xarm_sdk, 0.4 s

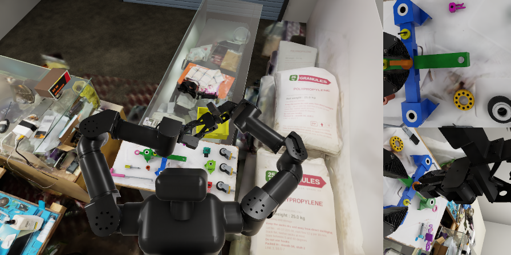R 415 -20 139, -32 84 -43, 92 38 6, 44. L 353 85 74, 2 17 -99, -97 24 2, 16. Camera -159 -7 1091, 55 -3 -84, -2 -100 3
right.set_servo_cartesian([415.3, -19.7, 139.0, 172.7, -64.1, 119.2])
right.set_gripper_position(355)
left.set_servo_cartesian([352.9, 85.4, 74.1, 178.7, 9.8, -103.9])
left.set_gripper_position(128)

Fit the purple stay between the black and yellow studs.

right.set_servo_cartesian([415.3, -19.7, 139.0, 172.9, -64.0, 118.9])
right.set_gripper_position(361)
left.set_servo_cartesian([366.3, 97.1, 109.0, 184.2, 9.2, -91.8])
left.set_gripper_position(135)
